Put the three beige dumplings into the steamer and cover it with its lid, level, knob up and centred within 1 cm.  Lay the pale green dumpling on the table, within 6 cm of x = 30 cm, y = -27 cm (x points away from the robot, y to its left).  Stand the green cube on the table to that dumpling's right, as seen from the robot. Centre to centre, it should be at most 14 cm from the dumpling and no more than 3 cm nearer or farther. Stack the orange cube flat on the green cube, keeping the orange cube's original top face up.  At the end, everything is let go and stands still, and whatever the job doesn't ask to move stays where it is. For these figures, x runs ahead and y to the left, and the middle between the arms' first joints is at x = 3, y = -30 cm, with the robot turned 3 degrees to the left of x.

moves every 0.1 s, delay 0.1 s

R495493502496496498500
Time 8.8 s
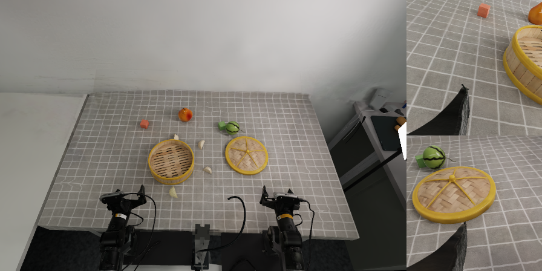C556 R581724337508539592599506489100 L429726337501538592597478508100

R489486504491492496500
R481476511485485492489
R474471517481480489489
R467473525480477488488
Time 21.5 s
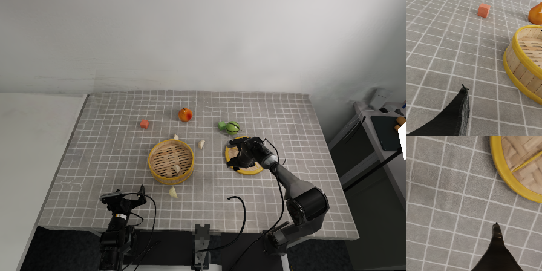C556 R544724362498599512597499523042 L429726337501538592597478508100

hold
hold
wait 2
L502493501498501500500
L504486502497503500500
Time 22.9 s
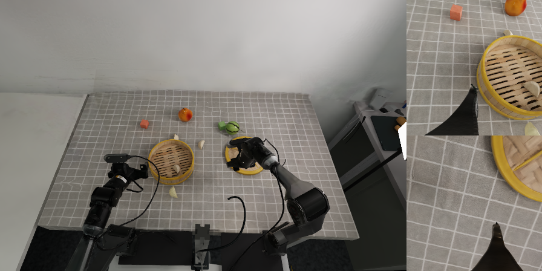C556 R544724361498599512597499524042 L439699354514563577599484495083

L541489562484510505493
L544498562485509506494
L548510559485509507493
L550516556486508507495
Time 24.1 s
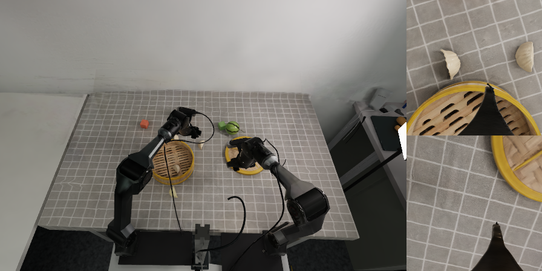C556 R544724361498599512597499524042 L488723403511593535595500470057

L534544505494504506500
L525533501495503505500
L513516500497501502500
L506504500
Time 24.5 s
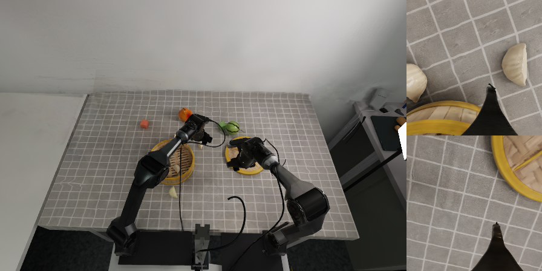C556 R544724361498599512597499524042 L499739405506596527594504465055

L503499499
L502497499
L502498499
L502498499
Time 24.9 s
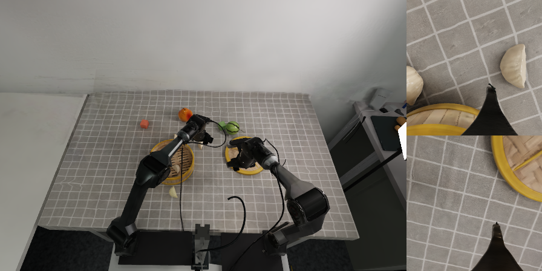C556 R544724361498599512597499524042 L499739405505596527594505465055

L502499499
L502500498
L502501498
hold
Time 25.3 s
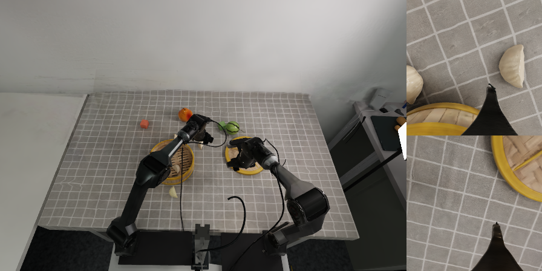C556 R544724361498599512597499524042 L500739405506596527594504465055

hold
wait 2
L503511506500498501500
L506521512499497501500
L505530512498497502500
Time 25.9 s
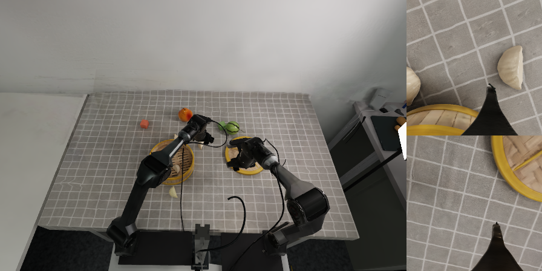C556 R544724361498599512597499524042 L501741406505596527594504466055

L502533510496499503500
L500526507496499502500
L499519506497500502500
L498510505499500501495
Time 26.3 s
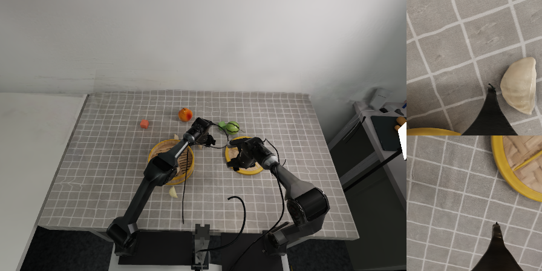C556 R544724361498599512597499524042 L502752408501597523595506468055

L497505505500500500495
L497501504500500499494
L497499504501500499494
L498500504501500499494
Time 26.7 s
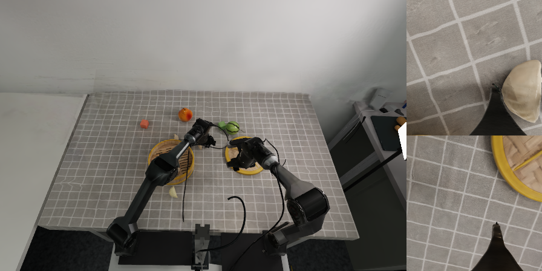C556 R544724361498599512597499524042 L502754408501598522595506468047

L498500504501500500494
L497499504500500500494
L498499503500500499494
L498499502500500500494
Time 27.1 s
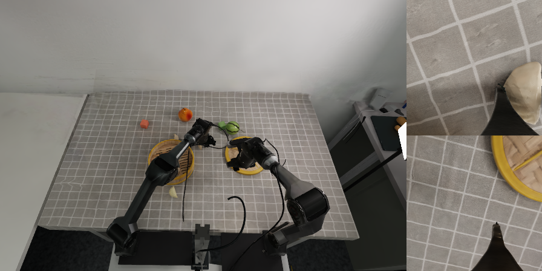C556 R544724361498599512597499524042 L502754409501598522595506468038

L499500500500500500494
L500499500500500500494
L501500499500501500494
L501500499500501500494
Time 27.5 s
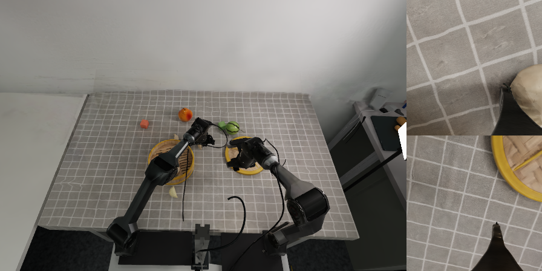C556 R544724361498599512597499524042 L501754410501597522595506468029

L501500499500500500494
L501499500500500500494
L501499500500500500494
L501499499500500500494
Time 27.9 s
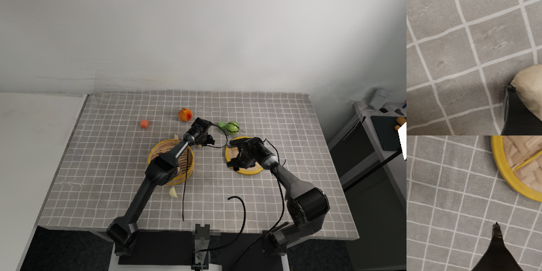C556 R544724361498599512597499524042 L501754410501598522595507468023

L501499499500500500495
L501500500500500500495
L501500500500500500507
hold
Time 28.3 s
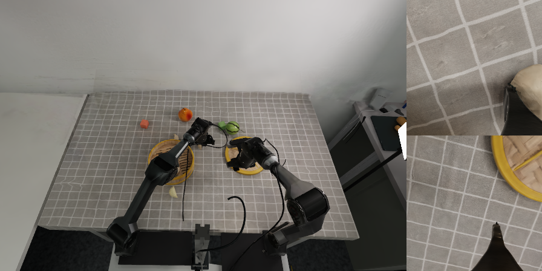C556 R544724361498599512597499524042 L501754410501597522595507468023

hold
hold
hold
L499488498503500498500
L498475498505501497500
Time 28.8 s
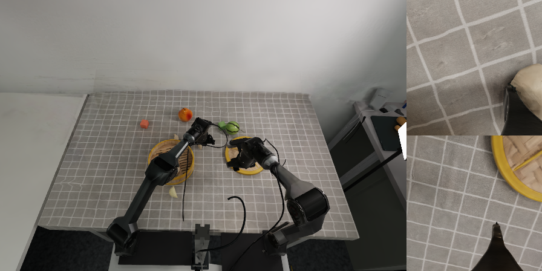C556 R544724361498599512597499524042 L501754410501598522595507468023

L487455493506501497500
L478439489505500497500
L462438481502500499500
L449443475499499501500
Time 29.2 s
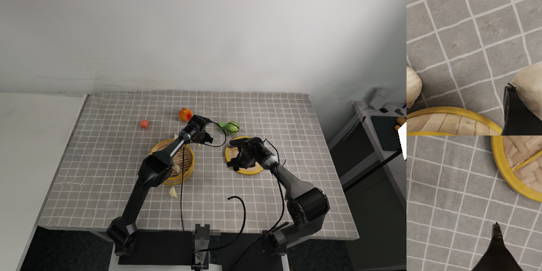C556 R544724361498599512597499524042 L498740406503597526594506467023

L436460467496499503500
L431473462495499503500
L442508468497500502500
L456538477
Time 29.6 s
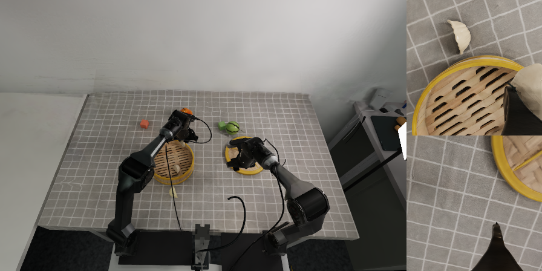C556 R544724361498599512597499524042 L478726395500598522594507468023

L477550490
L491548497
L498532503503500498500
L499524504
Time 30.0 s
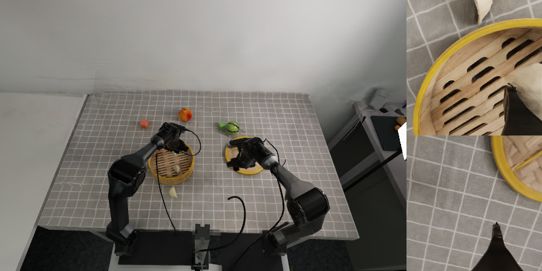C556 R544724361498599512597499524042 L470739390500598521594507467022

L498519503
L497516502
L496512502
L496510502
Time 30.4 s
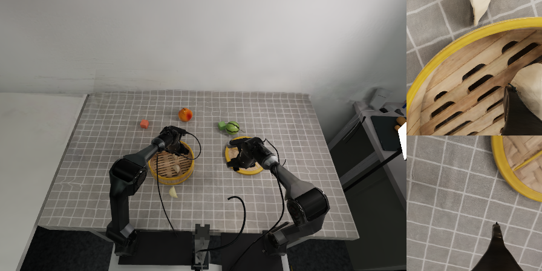C556 R544724361498599512597499524042 L470745390502598522594506466022

L496507501500498500523
L496506501500498500523
L496505501500498500512
L496504501
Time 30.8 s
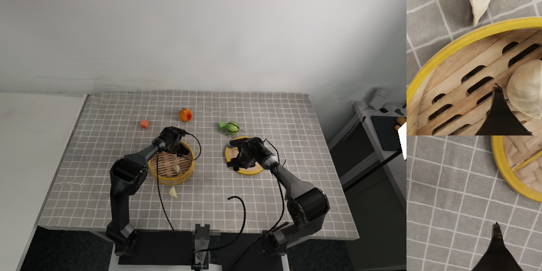C556 R544724361498599512597499524042 L470746390502598522594506466044

L496504501
L496504501
L496504501
L497503500
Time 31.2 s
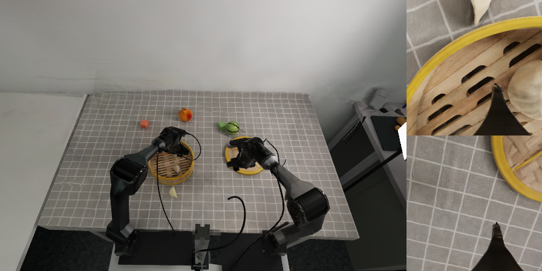C556 R544724361498599512597499524042 L470746390502598522594506467045

L498502500
hold
hold
hold
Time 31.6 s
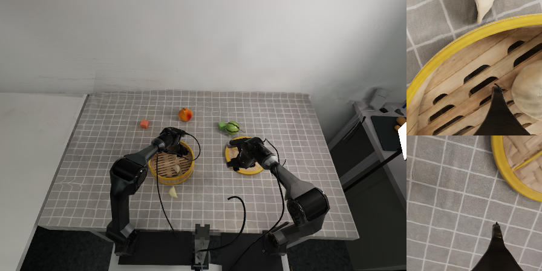C556 R544724361498599512597499524042 L470747391501598522594506468045

L500489498
L500478497
L498460504499496497500
L496443513499493494500
L494448535498487489505
L493460550496483485505
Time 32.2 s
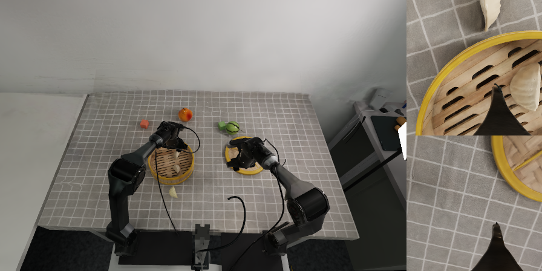C556 R544724361498599512597499524042 L468736394503598522596503474046

L493489554495483485505
L494512549493485486500
L498523529494491490500
L502524513495495494500
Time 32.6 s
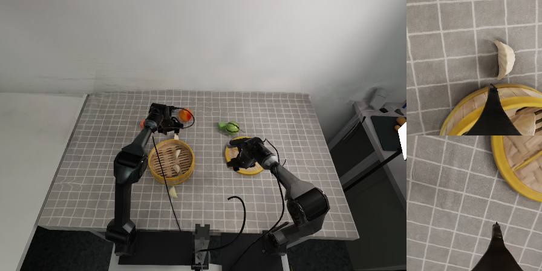C556 R544724361498599512597499524042 L465734413513597520599488493052

L505512503497499497500
L506501502
L505494503
L505493502
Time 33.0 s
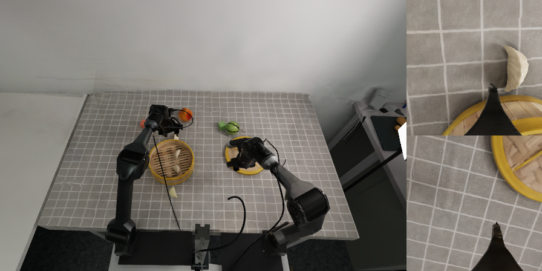C556 R544724361498599512597499524042 L465740414514598515599486497052

L505493502
L504494501
L504495500
L502497499
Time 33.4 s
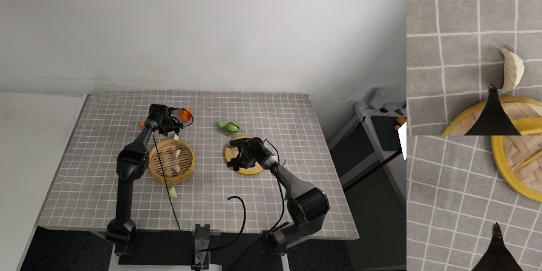C556 R544724361498599512597499524042 L465739415516597516599485497052

L501497499
L501497500
L501498500
hold
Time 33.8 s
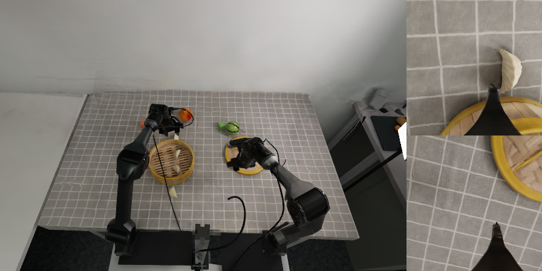C556 R544724361498599512597499524042 L466739415516597517599484497052

hold
hold
L505511500497497501500
L510522502493495501500
L510532503494495501500
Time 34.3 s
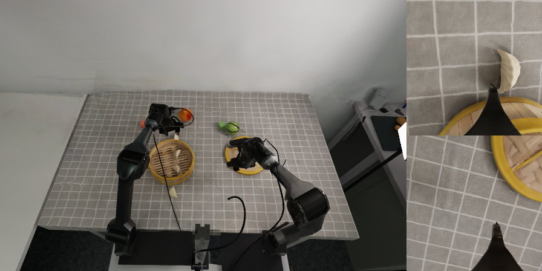C556 R544724361498599512597499524042 L467739416516597516599484498052

L507539502495497502500
L503534502
L502527505
L500520504501500501495
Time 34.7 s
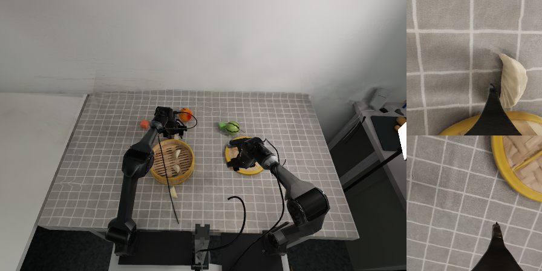C556 R544724361498599512597499524042 L470749416515598511599484502052

L500515503501500501495
L499512502501500501494
L499510501500500501494
L499509501500500501494
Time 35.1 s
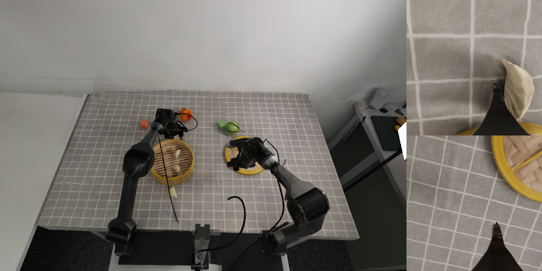C556 R544724361498599512597499524042 L470751416515598512599484502045

L499508500500500501494
L499507501500500501494
L499507501500500501494
L499506500500500501494
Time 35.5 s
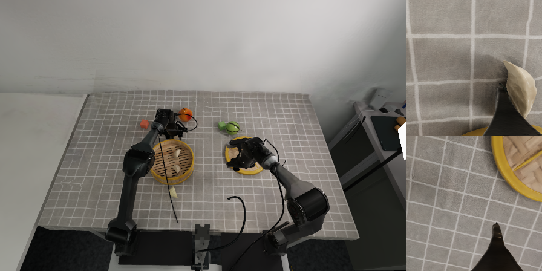C556 R544724361498599512597499524042 L470752416515598512599484502036

L499504500500500501494
L499502500500500501494
L499501500500500500494
L500500500500500500494
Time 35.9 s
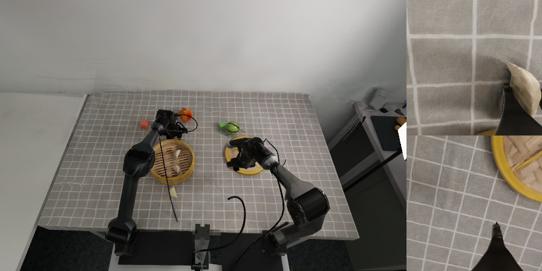C556 R544724361498599512597499524042 L470754416514598512599485502027

L500500500500500500494
L500500500500500500494
L500500500500500500494
L500500500500500500494
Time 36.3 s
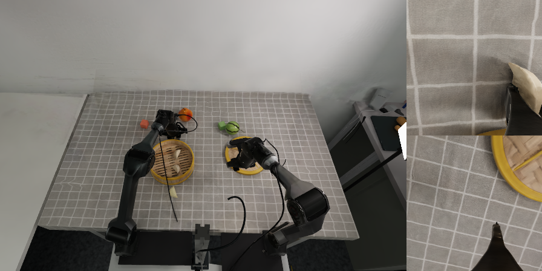C556 R544724361498599512597499524042 L469754416514598512599485502019

L500500500500500500494
L500500500500500500495
L500500500500500500495
L500500500500500500507
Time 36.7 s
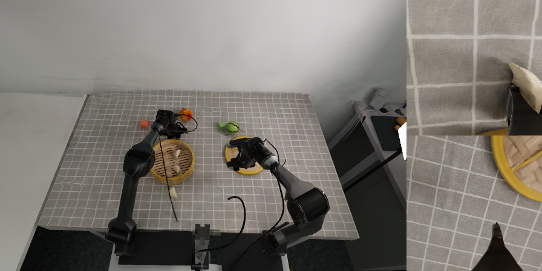C556 R544724361498599512597499524042 L469754416514598512599485502017

hold
hold
hold
L499489501
L498478503
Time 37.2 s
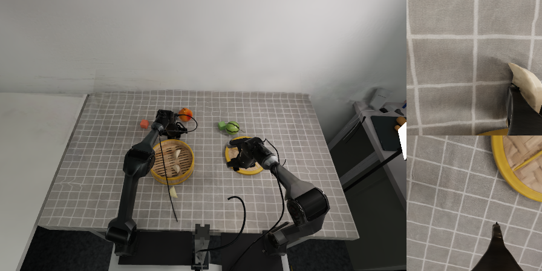C556 R544724361498599512597499524042 L469754416514598512599485502017

L497457506508500498500
L495441507515500495500
L490433497517507496500
L486430487517514499500
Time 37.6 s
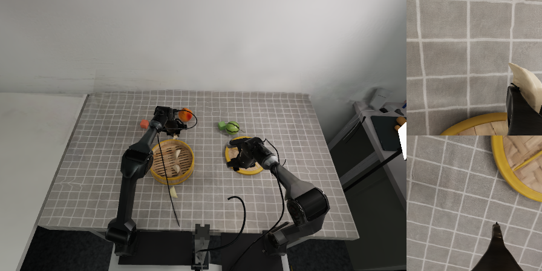C556 R544724361498599512597499524042 L469742417517597519599483500017

L481457464503525504500
L479484446491533508500
L479509433485538509500
L479521427484540508500
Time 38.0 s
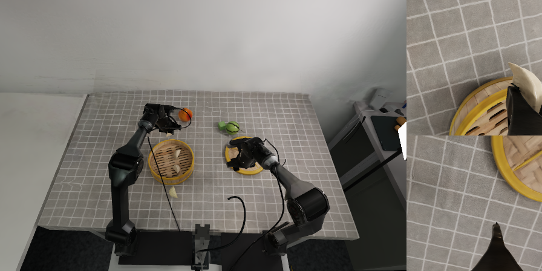C556 R544724361498599512597499524042 L464729407518597518595487471017

L481525431490538504500
L482524436496536501500
L487522453500528498500
L491520469502520497500
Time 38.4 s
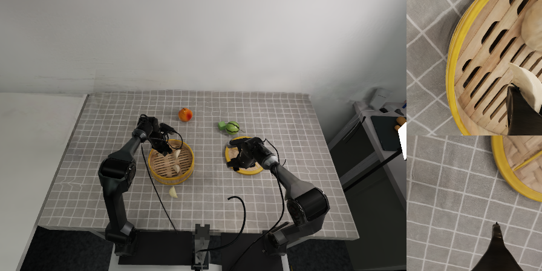C556 R544724361498599512597499524042 L456738383516599497575486436017

L496517487502511498500
L498515496502504498500
L499510501
L500509501
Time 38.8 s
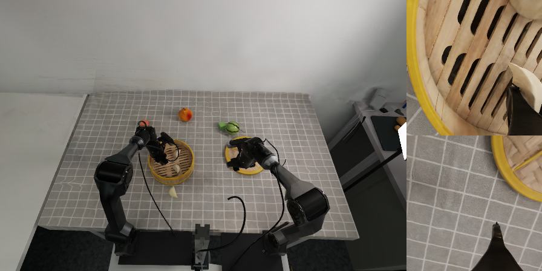C556 R544724361498599512597499524042 L455744377517599496566486426017

L500507501
L500506500
L500504500499500499514
L499501499499500499510
